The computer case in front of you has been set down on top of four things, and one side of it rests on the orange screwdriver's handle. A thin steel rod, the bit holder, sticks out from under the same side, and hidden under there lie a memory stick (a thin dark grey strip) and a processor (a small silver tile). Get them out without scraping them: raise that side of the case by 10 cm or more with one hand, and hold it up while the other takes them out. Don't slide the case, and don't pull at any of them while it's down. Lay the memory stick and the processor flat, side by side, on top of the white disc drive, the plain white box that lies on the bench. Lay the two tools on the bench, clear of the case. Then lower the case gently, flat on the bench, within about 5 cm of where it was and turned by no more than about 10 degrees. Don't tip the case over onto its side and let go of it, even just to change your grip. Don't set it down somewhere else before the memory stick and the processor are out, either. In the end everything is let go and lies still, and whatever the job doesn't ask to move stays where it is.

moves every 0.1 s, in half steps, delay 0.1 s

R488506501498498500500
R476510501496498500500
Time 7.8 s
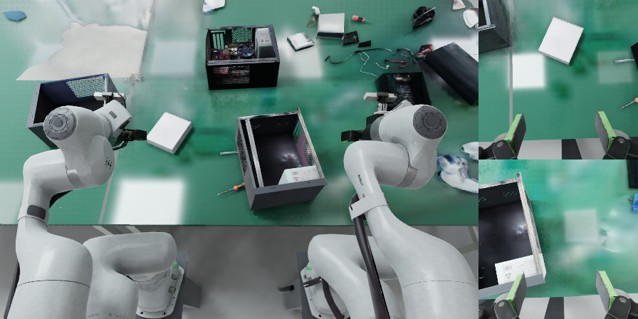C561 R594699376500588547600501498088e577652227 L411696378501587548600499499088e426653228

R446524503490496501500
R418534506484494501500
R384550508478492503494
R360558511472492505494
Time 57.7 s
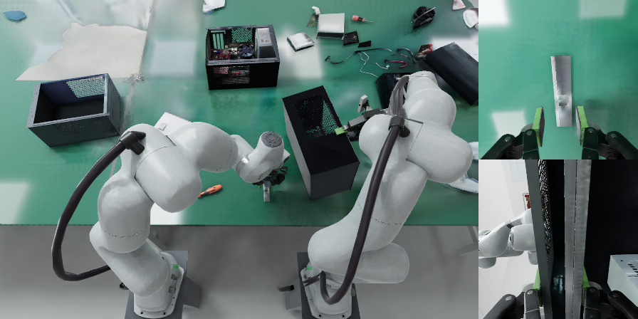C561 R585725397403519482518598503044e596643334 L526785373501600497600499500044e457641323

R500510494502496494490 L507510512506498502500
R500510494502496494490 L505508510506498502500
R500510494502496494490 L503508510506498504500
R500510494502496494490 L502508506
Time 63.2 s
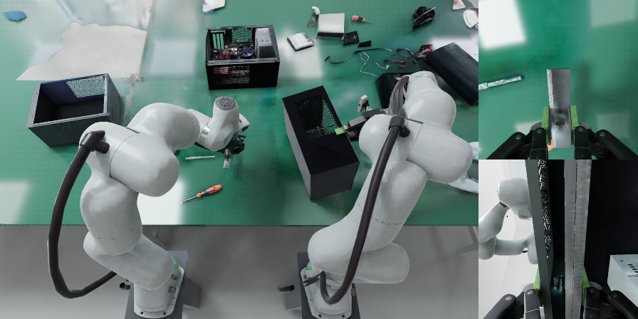C561 R585725397403519482518598503044e596643334 L480774409498600502599502484025e440636326

R500510494 L345468570496526496490
R500510494 L350470578496526494490
R500510494 L354476586496528494490
R500510494 L357482592496528494490
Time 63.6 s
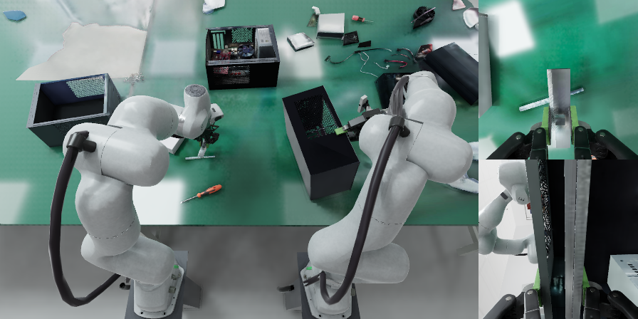C561 R585725397403519482518598503044e596643334 L454772421497600502596503473026e433637329

R500510494 L361492595494528494490
R500510494 L365498595494526494490
R500510494 L384512586494522492490
R500510494 L404522577496518492490
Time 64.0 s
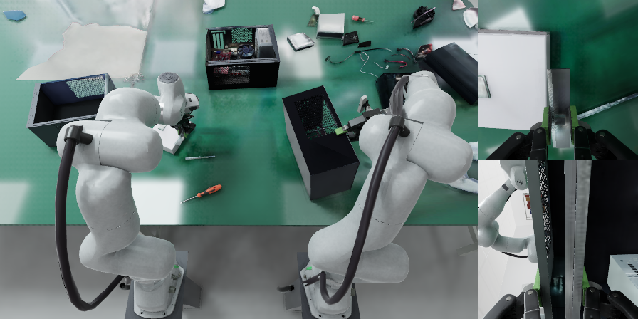C561 R585725397403519482518598503044e596643334 L430773435496600501592504461026e428641337

R500510494 L439532555496512492490
R500510494 L468536538498508492490
R500510494 L495526522498506492490
R500510494 L509514514499504490490
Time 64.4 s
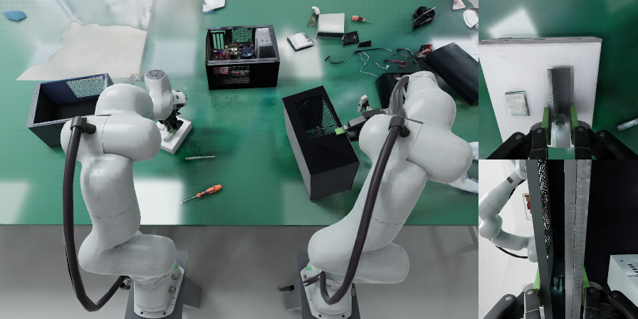C561 R585725397403519482518598503044e596643334 L420781441496600499591503458026e425647344

R500510494 L513498509501504490490
R500510494 L512498507502504492490
R500510494 L512496507502504492490
R500510494 L512496507502504492490
